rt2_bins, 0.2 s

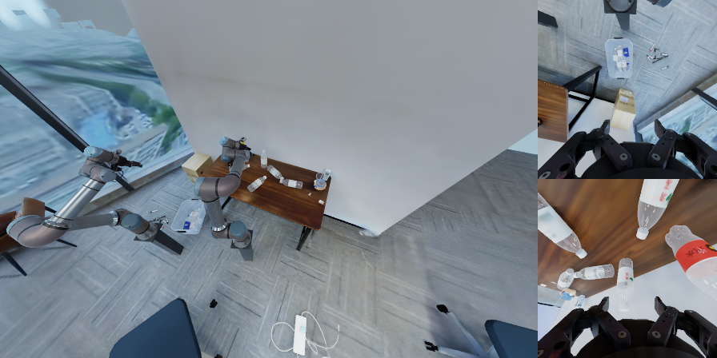R 667 -433 214, 38 -66 -65, 86 51 -1, 88. L 370 469 261, 48 0 -88, -2 100 -1, 87. Camera -422 -669 1125, 65 5 -76, 7 -100 0

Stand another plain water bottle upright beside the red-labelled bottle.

0 126 139 140 128 128 128 1 128 128 128 128 128 128 1
